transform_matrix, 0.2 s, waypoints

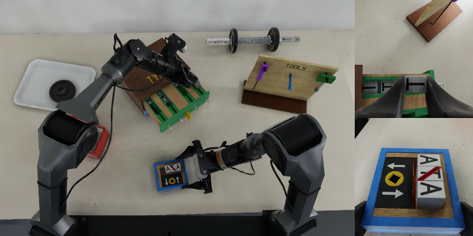R 161 -32 20, -14 81 -57, 99 17 0, 88. L 429 -63 157, 8 -72 -69, -80 -46 39, 22. Camera -1 -4 865, 38 -2 -92, -3 -100 1
right matrix: -0.095 0.986 -0.137 0.161 0.563 0.167 0.810 -0.032 0.821 -0.001 -0.571 0.020; gripper: 0.088
left matrix: 0.595 -0.800 0.078 0.429 -0.518 -0.456 -0.723 -0.063 0.615 0.390 -0.686 0.157; gripper: 0.022

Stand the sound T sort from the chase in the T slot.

right matrix: -0.102 0.986 -0.134 0.162 0.598 0.168 0.784 -0.038 0.795 0.000 -0.606 0.010; gripper: 0.076
left matrix: 0.600 -0.796 0.079 0.428 -0.522 -0.465 -0.715 -0.055 0.606 0.388 -0.694 0.149; gripper: 0.012
